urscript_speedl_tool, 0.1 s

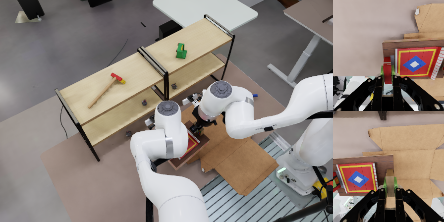R 145 992 548, -12 98 16, 77 -1 63, 19. L 6 992 430, 0 100 0, 77 0 63, 20. Camera 1150, 0 84 54, 100 0 0

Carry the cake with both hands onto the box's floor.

speedl(in_tool([0.001, 0.190, -0.003, -0.01, 0.00, 0.05]), a=5) # right
rq_move(254) # right
speedl(in_tool([0.002, 0.187, -0.004, 0.02, 0.01, 0.03]), a=5) # left
rq_move(255) # left
